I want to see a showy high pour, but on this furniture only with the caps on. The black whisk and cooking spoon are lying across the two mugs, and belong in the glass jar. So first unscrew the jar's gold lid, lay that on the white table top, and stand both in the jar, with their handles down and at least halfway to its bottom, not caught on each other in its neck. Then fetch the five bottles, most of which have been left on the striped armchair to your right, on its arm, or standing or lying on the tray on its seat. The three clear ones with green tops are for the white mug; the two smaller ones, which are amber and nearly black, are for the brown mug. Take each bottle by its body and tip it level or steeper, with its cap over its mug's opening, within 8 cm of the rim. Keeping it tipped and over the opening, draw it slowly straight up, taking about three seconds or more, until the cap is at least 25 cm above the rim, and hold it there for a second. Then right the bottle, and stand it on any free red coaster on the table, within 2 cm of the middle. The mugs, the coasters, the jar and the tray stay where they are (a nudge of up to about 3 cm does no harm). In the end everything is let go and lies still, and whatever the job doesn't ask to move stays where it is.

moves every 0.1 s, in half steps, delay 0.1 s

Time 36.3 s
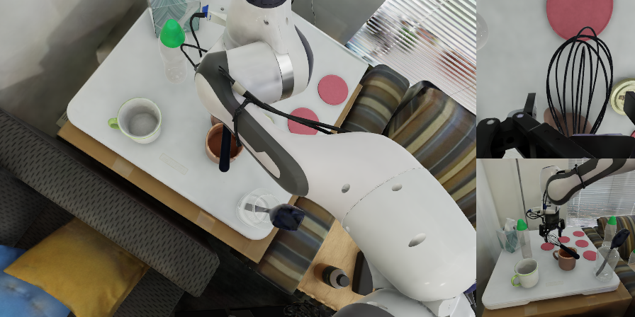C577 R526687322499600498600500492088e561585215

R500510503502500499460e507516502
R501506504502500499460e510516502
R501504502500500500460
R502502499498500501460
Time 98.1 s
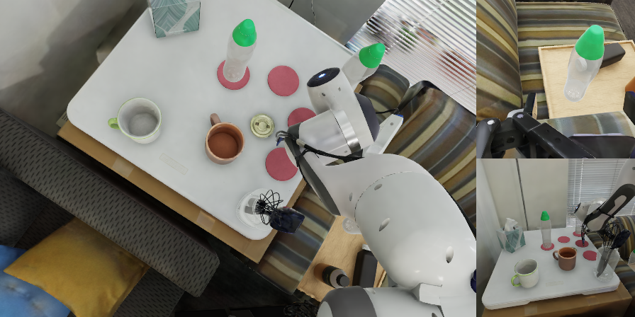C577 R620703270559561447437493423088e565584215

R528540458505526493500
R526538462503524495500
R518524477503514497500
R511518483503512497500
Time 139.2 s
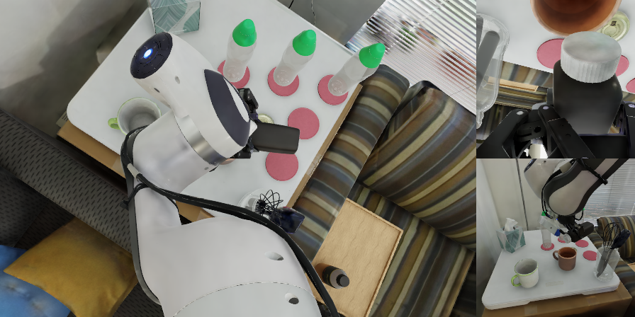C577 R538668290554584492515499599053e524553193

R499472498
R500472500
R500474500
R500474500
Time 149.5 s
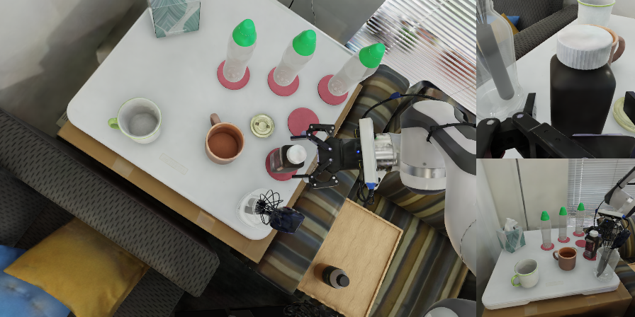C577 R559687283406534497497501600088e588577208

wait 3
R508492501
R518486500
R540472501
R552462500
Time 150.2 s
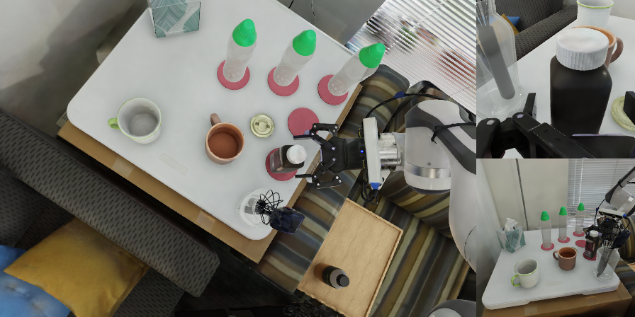C577 R561685283406534497497500600088e589576207

R559466492500496497500
R555476485502492496500
R551498473502490493500
R551508467502488490500
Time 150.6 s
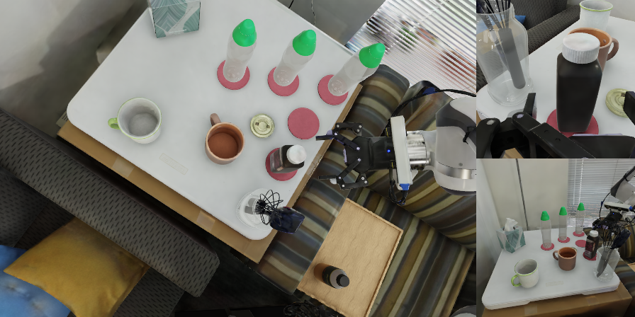C577 R573678281407536495494499600088e593574205

R550518460502486490500
R547520460502486490500
R543526458502486490500
R542530457502486490500
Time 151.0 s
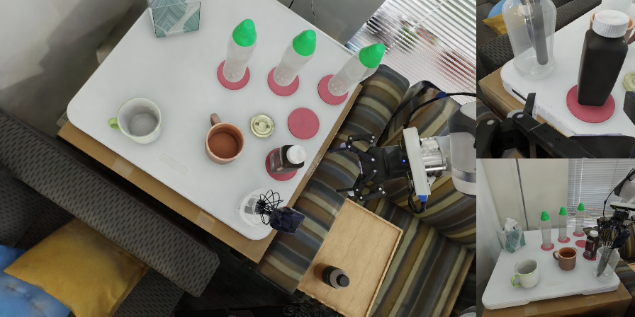C577 R583682273411543487485498599088e595575204

R539530456502484490500
R538530458502484490500
R538530458502484490500
R538532458502484490500
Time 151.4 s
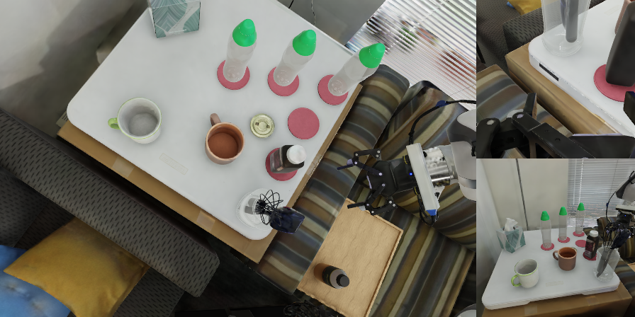C577 R591687264416549478474498596088e596576204

R536534456504484492500
R535536455504484492500
R535536455502482493500
R535536455502482493500
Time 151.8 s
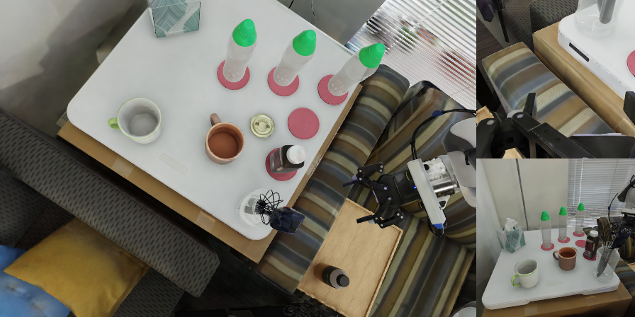C577 R599694254422554470463497593088e596577204

R533538459500482494500
R534538456500482494500
R532538457500480494500
R532538457500478494500
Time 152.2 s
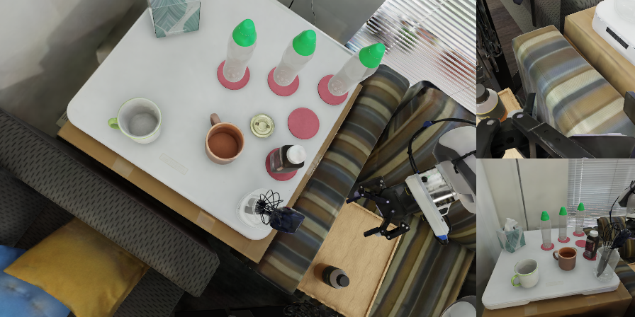C577 R605701245428557460451498587088e597580205

R530540459500478497500
R530544459499478498500
R529546460499478498500
R527546461497476500500
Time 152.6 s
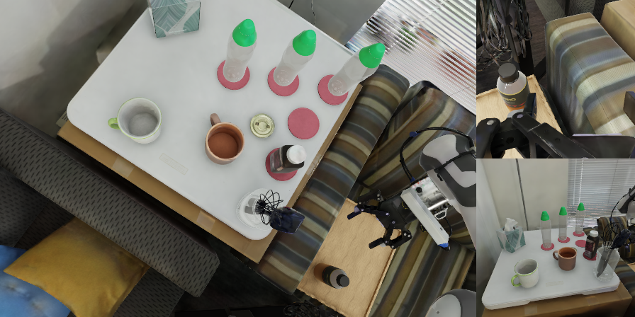C577 R611709236436558450438499578088e597586206

R523546462497474500500
R520550462496474501500
R516552463497474503500
R516548466497476503500
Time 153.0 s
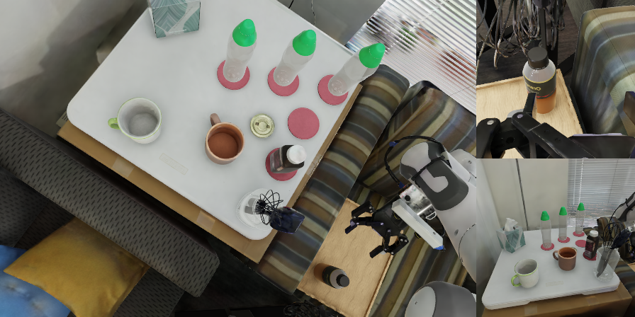C577 R615718228446556438424500566088e597593207

R510532478498486501500
R504524483498488501500
R503520485500488500500
R500526482499486498500
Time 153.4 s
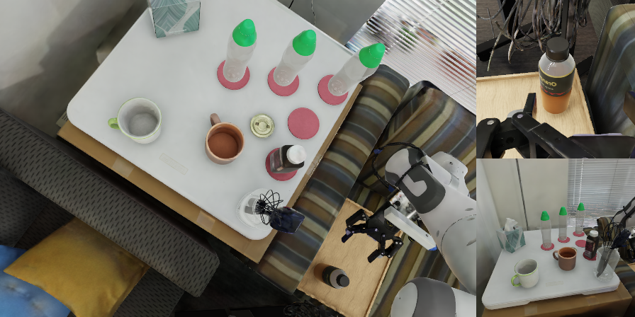C577 R617725223452555431418499557088e596599208

R499524483499490498500
R501514489500494500500
R502510490500496500500
R499512490500494500500
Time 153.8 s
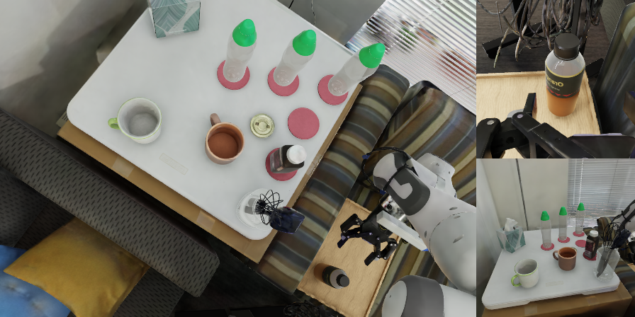C577 R616728220456554428414500552088e594601209

R497514487500494500500
R497514490500494497500
R497510490
R499504496
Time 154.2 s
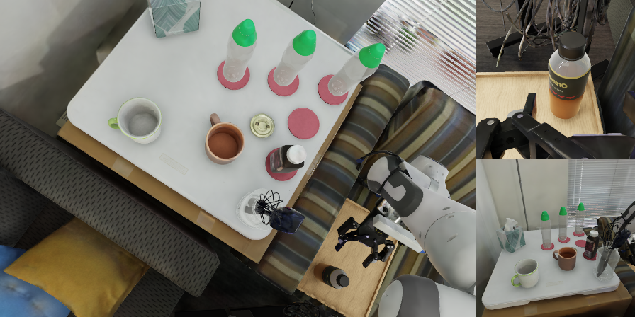C577 R616731217459554426413500549088e593601209

hold
hold
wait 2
R496508493
R491514484
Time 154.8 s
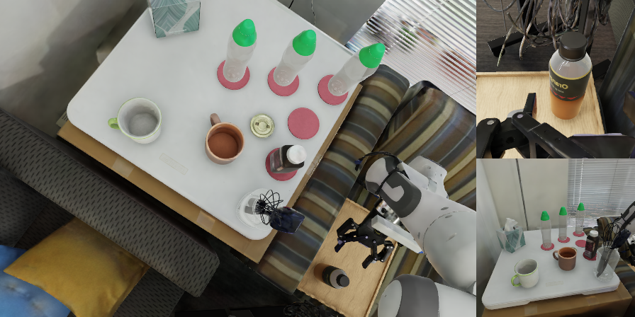C577 R616731217460554426412500548088e593601209

R483526467
R478530461
R484520474
R487514482
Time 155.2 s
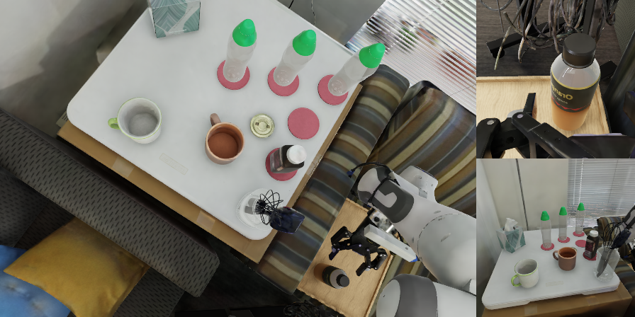C577 R613736210460554426412501548088e592600210

R487512485
R484518474
R487516482
R491510489
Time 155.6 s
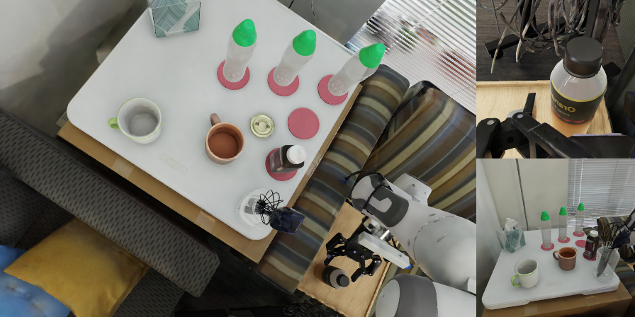C577 R610739206460554426412501548088e591600210

R494508492
R493510488
R492510491
R493508495
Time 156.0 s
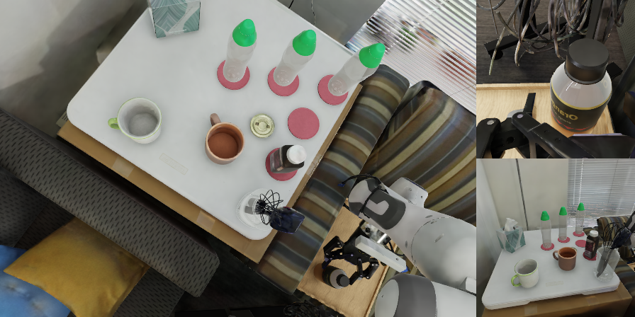C577 R609740204460554426412501548088e591600210

R495506494
R495508494
R495508494501498502460
R496506498501498502460
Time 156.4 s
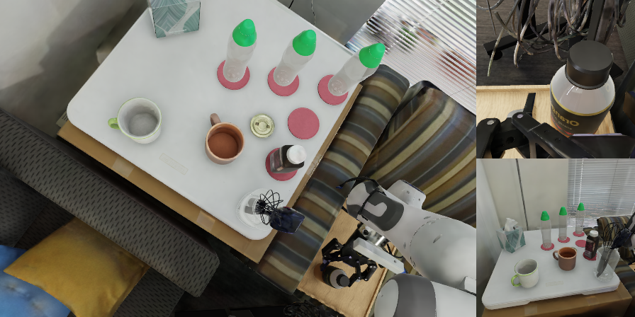C577 R608741203460554426412500548087e591600210

R499502498500500500460
R500502500500500500460
R500502500500500500460
R500502500500500500460
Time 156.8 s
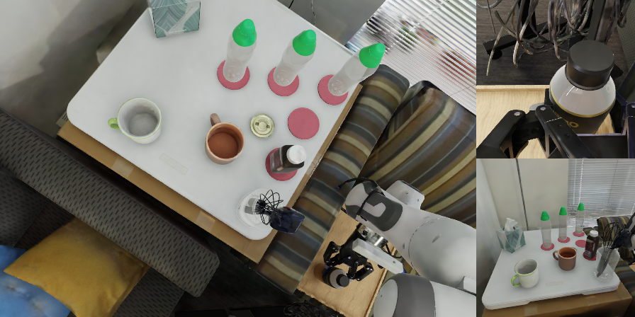C577 R608742202460554426412500548054e591600210

R500502500500500500460
R500502500500500500460
R500490500500500500460
R500478500
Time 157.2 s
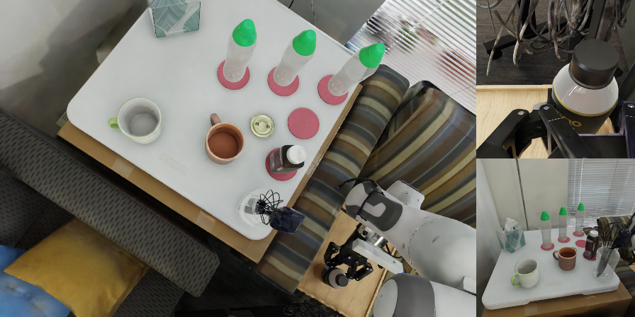C577 R608742202460554426412500547052e591599210

R497442505500500497490
R495412510499502496490
R488390523497502490490
R483388530495502488490
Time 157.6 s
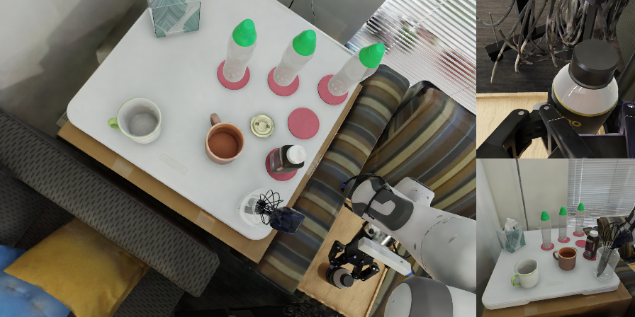C577 R607730205461556427413502549052e589589210

R477394538494502484490
R474396543495504481490
R475402548493504480490
R473404552493504480490
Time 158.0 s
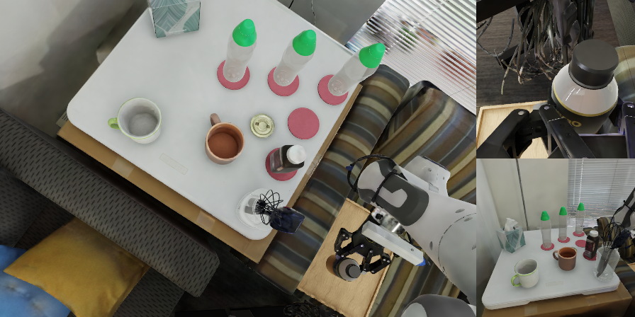C577 R603709214466558426415514551051e581573209

R471410553493506477490
R471412553495506475490
R471414553495504475490
R471418553497504474490
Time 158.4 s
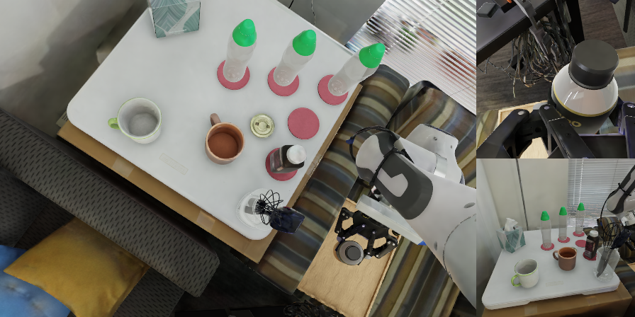C577 R597692226473561426421530553051e572562207

R470422554498504473490
R470424551500504472490
R469426550500504469490
R469428550501504467490
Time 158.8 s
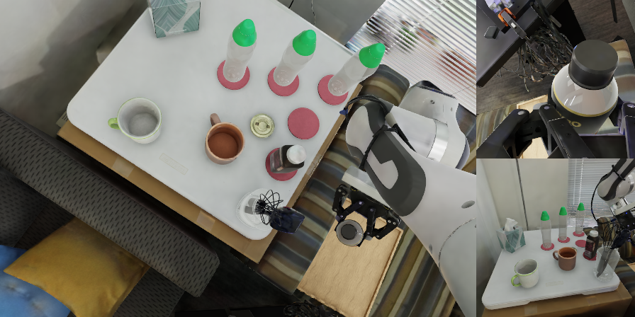C577 R591677238483565426430545556051e564555204

R468434548503504466490
R468438548504504465490
R468448543506502466490
R468454540507502468490
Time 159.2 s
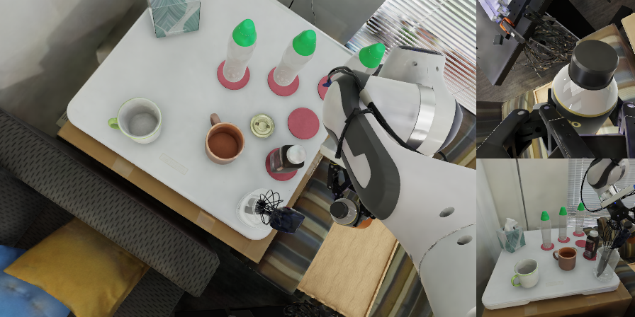C577 R583665249498570429445558559051e556551201

R468460537509502467490
R468462540509500467490
R463468539510498465490
R461472541511498467490
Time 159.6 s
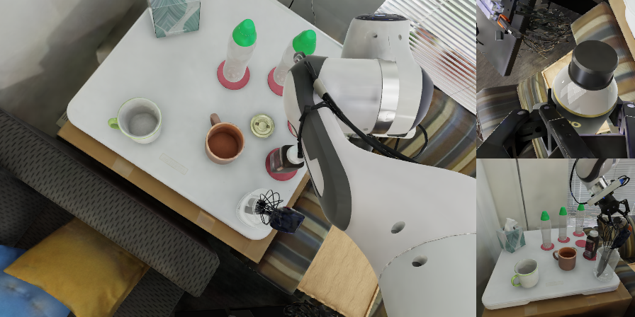C577 R576658258515574434460565564051e548550199

R461480541513498468490
R461486544514496467490
R459492545514496467490
R456494545514494470490
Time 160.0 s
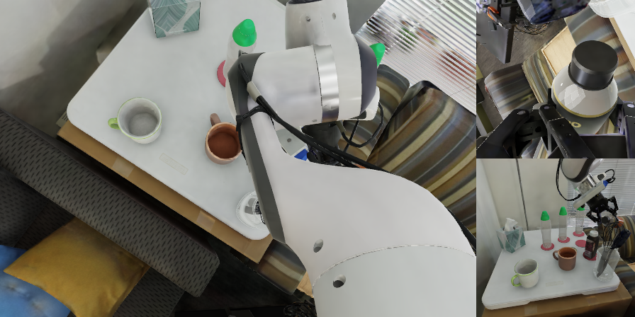C577 R567655267534575442473566570051e540552199

R458496543514496473490
R460498542515496474490
R457502542513494476490
R457506542513492476490
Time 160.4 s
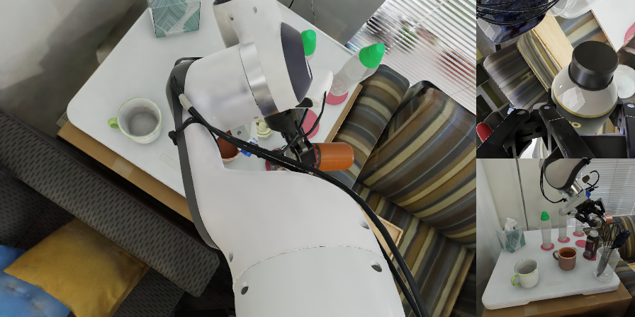C577 R557655276549573452483562576051e531558199

R460510542513494476490
R461512541512494477490
R460516539513494478490
R460520539513494478490
